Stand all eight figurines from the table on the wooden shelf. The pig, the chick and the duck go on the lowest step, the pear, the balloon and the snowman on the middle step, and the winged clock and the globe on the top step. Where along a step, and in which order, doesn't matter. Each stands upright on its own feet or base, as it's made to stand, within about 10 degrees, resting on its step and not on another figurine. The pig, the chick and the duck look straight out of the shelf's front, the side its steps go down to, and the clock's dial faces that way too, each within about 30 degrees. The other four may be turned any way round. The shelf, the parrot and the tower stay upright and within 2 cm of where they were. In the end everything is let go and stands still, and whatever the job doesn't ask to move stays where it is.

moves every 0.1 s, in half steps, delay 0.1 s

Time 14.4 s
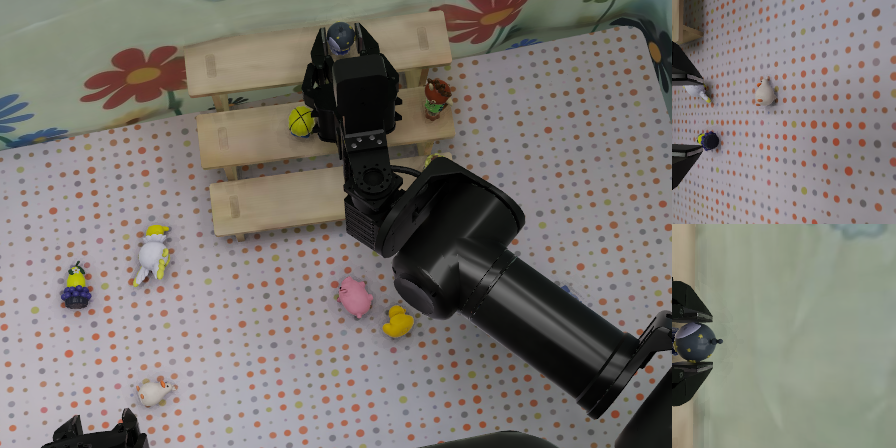C575 R500746370486530594599500515031e571711261 L438761266492588547401499485046e384660203

R504506500
R504512498
R502514498
R500514498
R500510498500500500518e505494513
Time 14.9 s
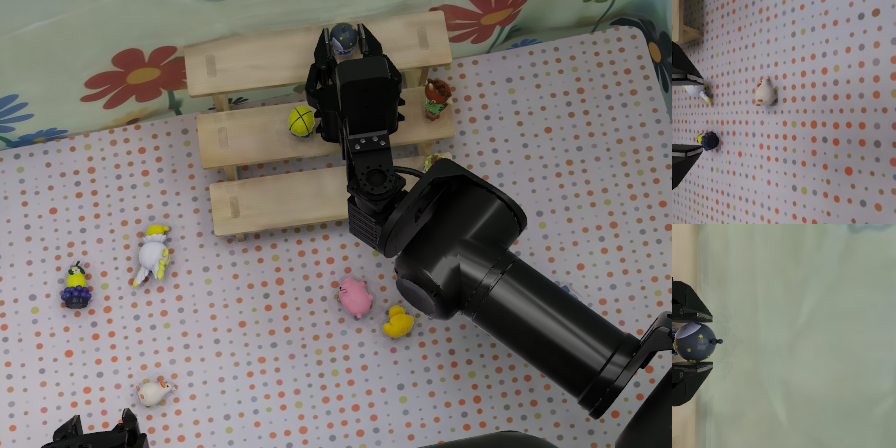C575 R501748371486530594599500515031e571711262 L438761266492588547401499485046e384660203

R500508498500500500518e509492515
R500500502502500500514
hold
hold
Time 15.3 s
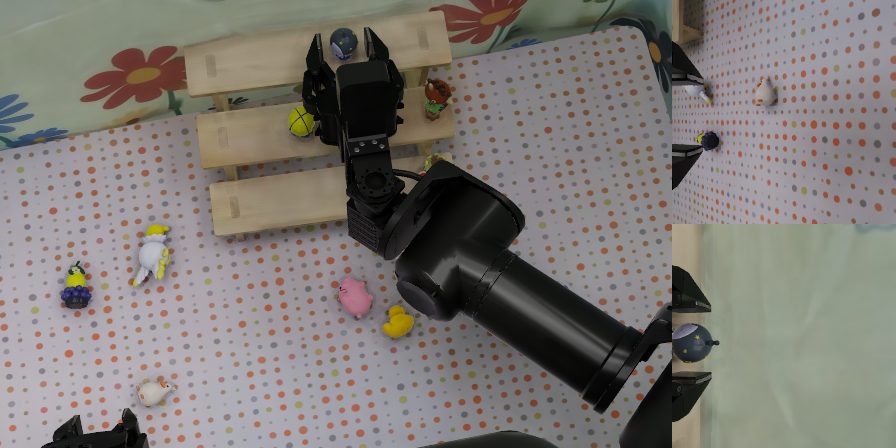C575 R501748370486529595599501514047e572710263 L438761266492588547401499485046e384660203

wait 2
R503498494
R503496488
R512490459498504504500
R521486432495508508500
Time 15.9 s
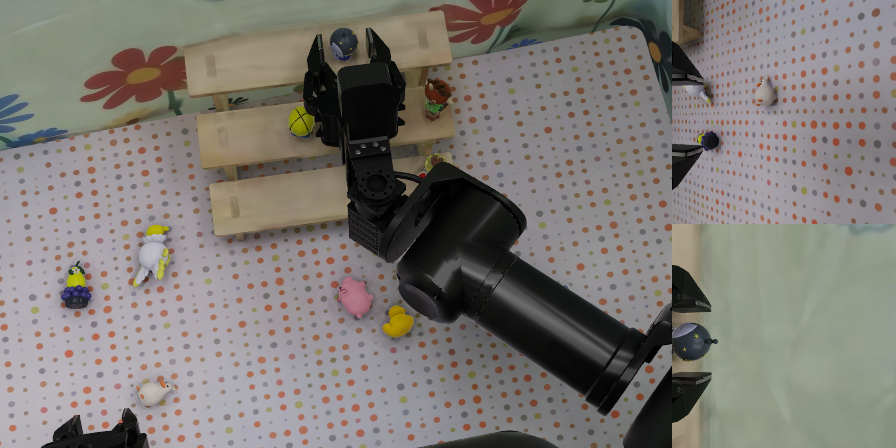C575 R502747367488529595599502513047e574711260 L438761266492588547401499485046e384660203

R545500410491526525500
R569516401486546539500
R577534395481554546500e505530408
R575532399481556550500e497524413
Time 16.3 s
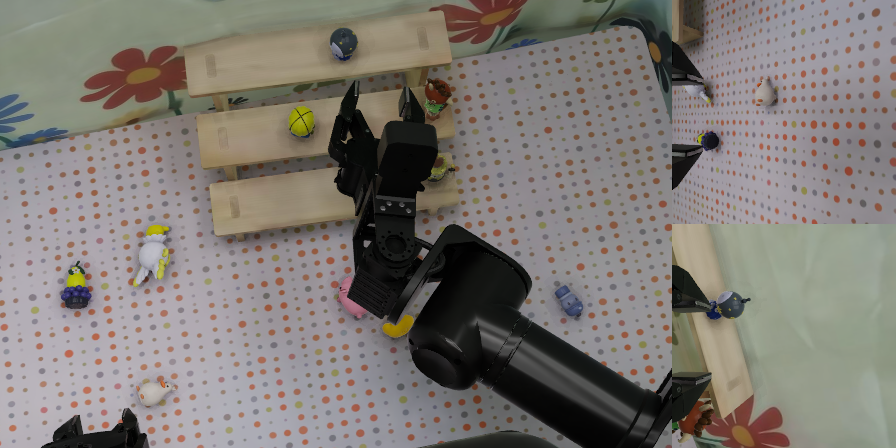C575 R514747349507536593595526483047e578716246 L438761266492588547401499485046e384660203

R576534405481558550500
R578536410481558550500
R579542416479560552500
R581544420478564554500
